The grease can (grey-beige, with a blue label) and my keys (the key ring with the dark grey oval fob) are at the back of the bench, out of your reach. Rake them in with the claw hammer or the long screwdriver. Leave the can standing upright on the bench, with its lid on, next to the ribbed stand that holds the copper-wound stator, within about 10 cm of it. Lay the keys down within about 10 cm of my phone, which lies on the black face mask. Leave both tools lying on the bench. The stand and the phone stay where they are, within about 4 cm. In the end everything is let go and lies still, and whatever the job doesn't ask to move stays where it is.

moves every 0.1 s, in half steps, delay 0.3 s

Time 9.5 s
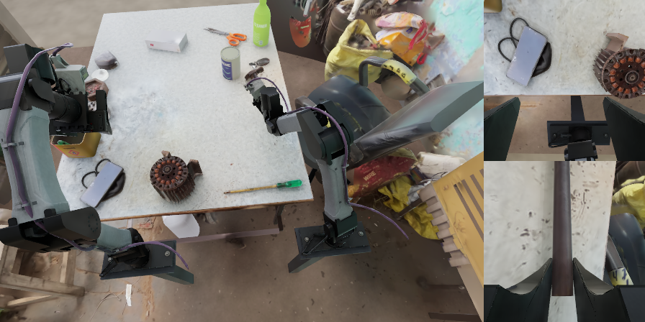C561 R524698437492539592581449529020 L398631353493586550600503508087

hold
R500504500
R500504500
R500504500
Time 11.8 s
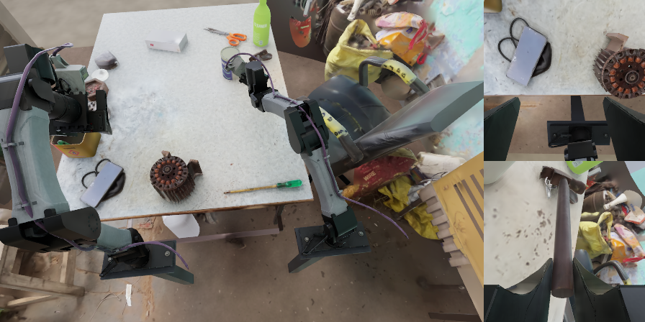C561 R513686468495527596560424525020 L398631353493586550600503508087

R532574521479508532490
R536578512476510541490
R537584510475510545490
R535590508473510546490
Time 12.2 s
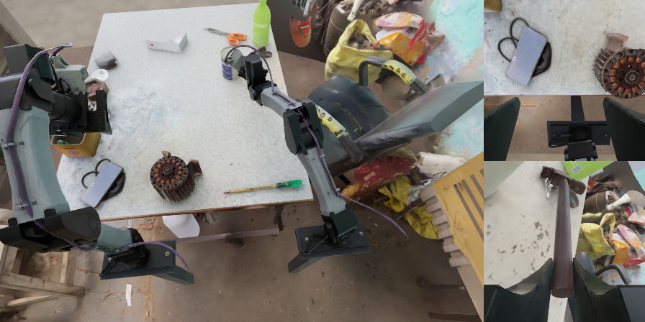C561 R513685473495529595564427526020 L398631353493586550600503508087

R534592505470510548490
R530592498468512549490
R525594492468512549490
R519592484467514545490
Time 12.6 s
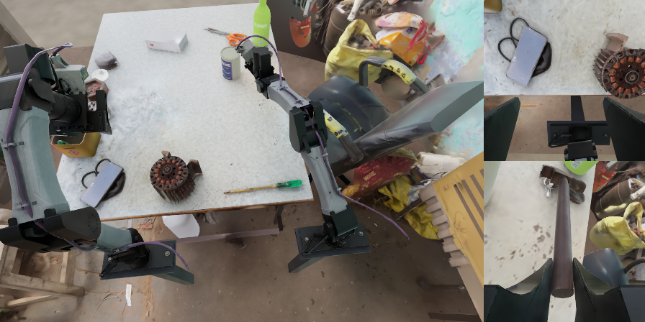C561 R517683476492533594580446526020 L398631353493586550600503508087

R515588475466516542490
R503574453471516529490
R492558431476518518490
R485554411478520511490
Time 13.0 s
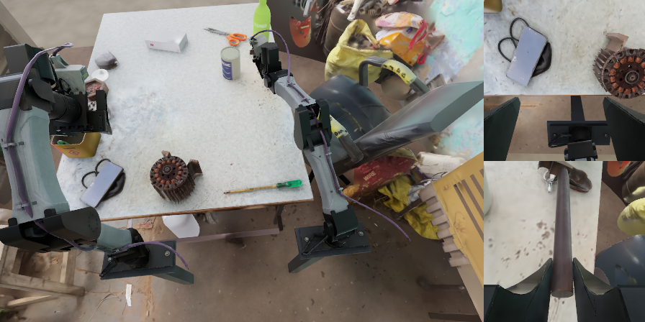C561 R522685476490539591592468524020 L398631353493586550600503508087

R476548400483522508490
R473546416486518505490
R470542413487518503490
R470542411489520503490
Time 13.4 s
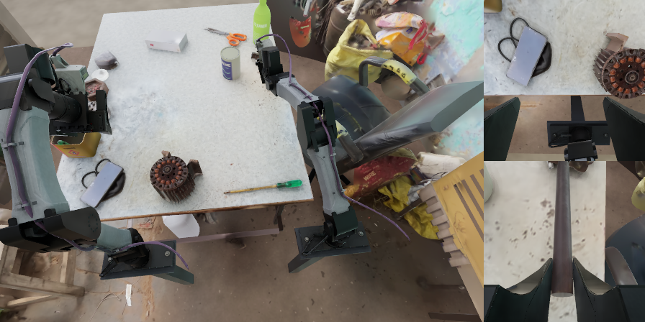C561 R522688467494545589596478517020 L398631353493586550600503508087

R471544403489522501490
R467544402489524501490
R467542402489524501490
R469542402489526501490
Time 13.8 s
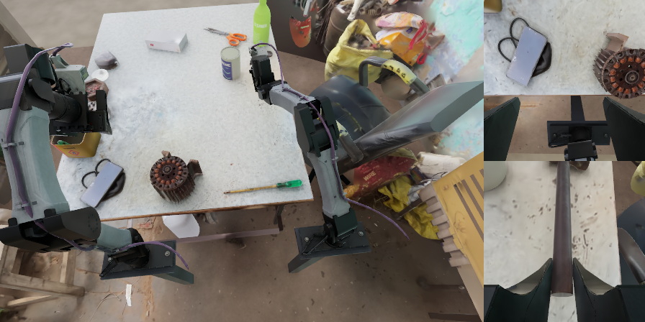C561 R517688456501546589597479510020 L398631353493586550600503508087

R485542425490520499490
R487542426492520500490
R487544418490520497490
R483544404490522497490
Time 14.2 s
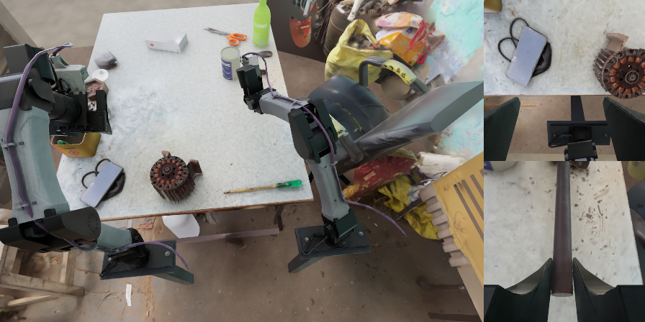C561 R509688443508547588598480502020 L398631353493586550600503508087

R488542424490518497490
R486544422493516496490
R488544416493516496490
R485544403491516495490
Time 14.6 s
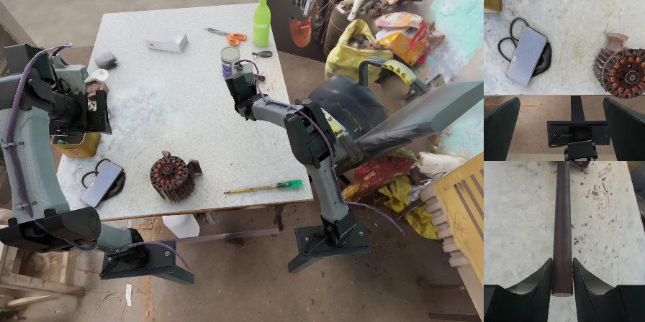C561 R504688433514548587598481495020 L398631353493586550600503508087

R492540423493512496490
R492542423493512496490
R494542417493512494490
R491542404491512493490
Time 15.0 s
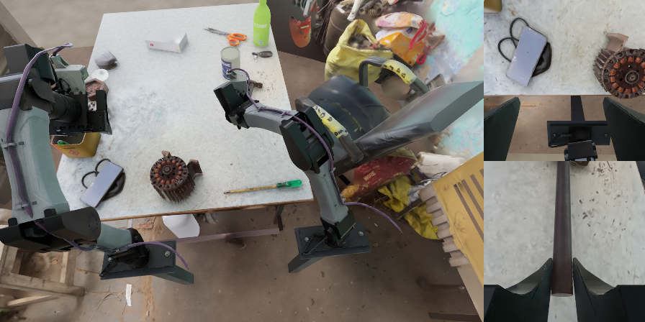C561 R498689423518549585598481491020 L398631353493586550600503508087

R496542422493510494490
R497540420495506495490
R502542416494506492490
R500542401494504492490
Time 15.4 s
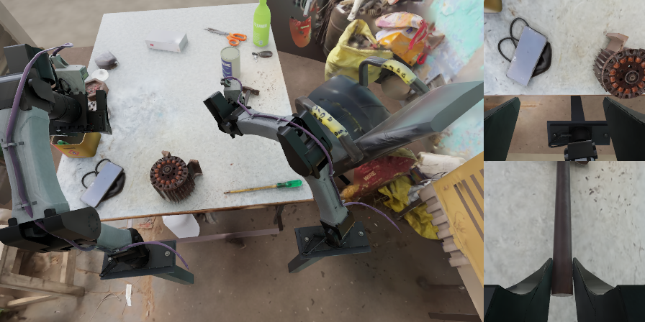C561 R494689413519550584598482488020 L398631353493586550600503508087

R505540422494504492490
R507540421494502490490
R513540416494500490490
R513540400494498490490
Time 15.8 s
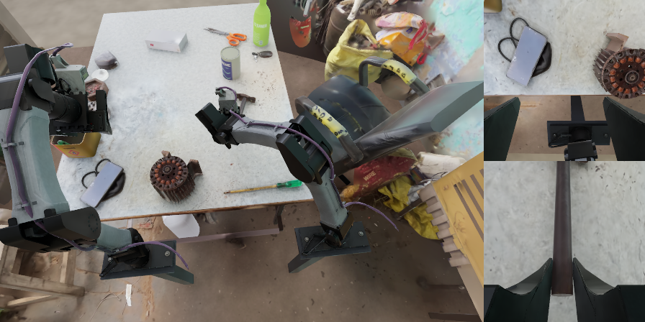C561 R490689402518551584598483489020 L398631353493586550600503508087

R515540423497498489490
R521540423497494489490
R531540417497490489490
R536538414497488487490
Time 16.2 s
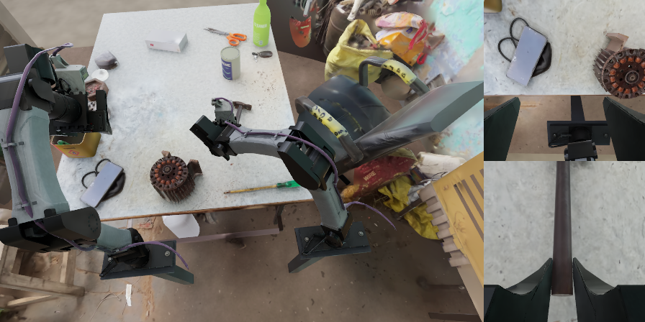C561 R487689390515552584598484492020 L398631353493586550600503508087

R535538412497486487490
R536540421497484487490
R540540428496484484490
R542540439497486482490
